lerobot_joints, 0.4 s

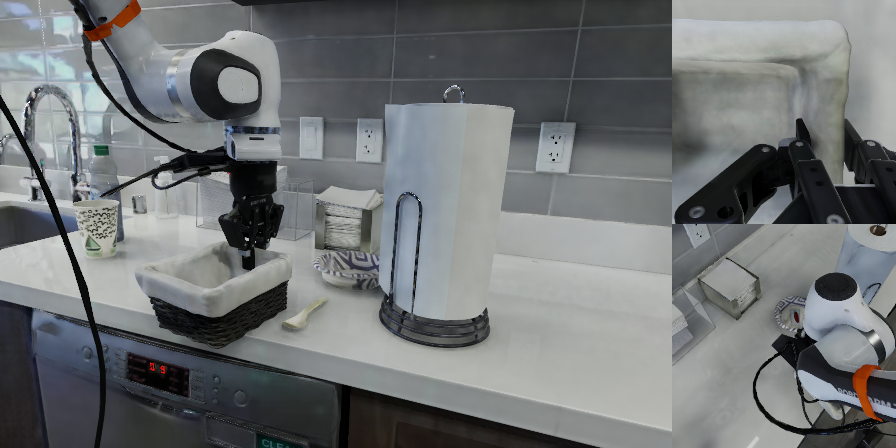R joints 48 1 -49 -139 1 141 85, 487 -11 69, 0 0 -100, 100 5 0, 27. Camera 2 -456 290, 83 50 -23, 52 -85 3
{"j1.pos": 48.2, "j2.pos": 0.7, "j3.pos": -49.5, "j4.pos": -139.2, "j5.pos": 0.5, "j6.pos": 140.7, "j7.pos": 85.1, "grip.pos": 31}

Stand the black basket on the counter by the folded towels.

{"j1.pos": 48.3, "j2.pos": 0.7, "j3.pos": -49.6, "j4.pos": -138.9, "j5.pos": 0.9, "j6.pos": 140.2, "j7.pos": 85.1, "grip.pos": 0}
